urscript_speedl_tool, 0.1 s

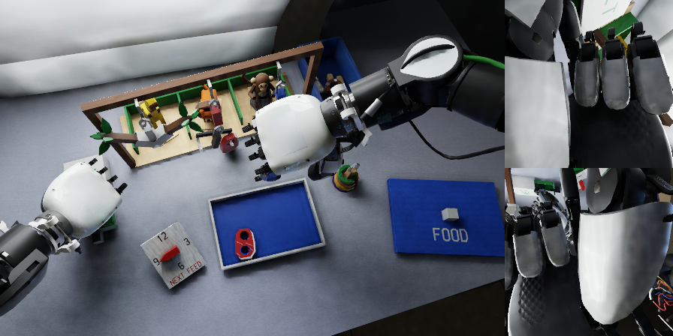R 64 522 200, 1 97 -26, 100 1 6, 42, tips 22 108 81, 26 43 89, 23 74 8, 41 72 -2, 58 70 -13. L -290 606 162, -1 100 0, 50 0 86, 7, tips 34 -88 67, 35 -59 73, 15 -76 6, 30 -74 -6, 46 -72 -18. Camera 636, 0 93 37, 100 0 0

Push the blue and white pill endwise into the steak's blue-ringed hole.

speedl(in_tool([0.000, 0.000, 0.000, 0.00, 0.00, 0.00]), a=5) # right
rq_move(147) # right
set_thumb([0.000, 0.000, 0.000]) # right
set_index([0.000, 0.000, 0.000]) # right
set_middle([0.000, 0.000, 0.000]) # right
set_ring([0.000, 0.000, 0.000]) # right
set_little([0.000, 0.000, 0.000]) # right
speedl(in_tool([-0.010, 0.006, -0.041, 0.00, 0.00, 0.00]), a=5) # left
rq_move(255) # left
set_thumb([0.000, 0.000, 0.000]) # left
set_index([0.000, 0.000, 0.000]) # left
set_middle([0.000, 0.000, 0.000]) # left
set_ring([0.000, 0.000, 0.000]) # left
set_little([0.000, 0.000, 0.000]) # left
